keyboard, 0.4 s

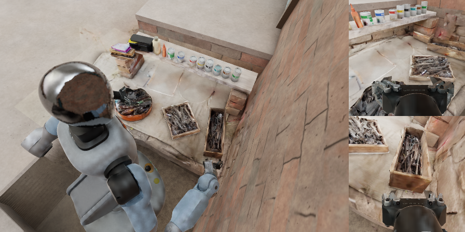R 251 1205 403, 28 70 66, 95 -29 -9, 73. L -240 1028 756, 76 57 31, 38 1 -93, 104. Camera 1273, 0 86 51, 100 0 0

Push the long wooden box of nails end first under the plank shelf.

R> d2 f4 w7 x1
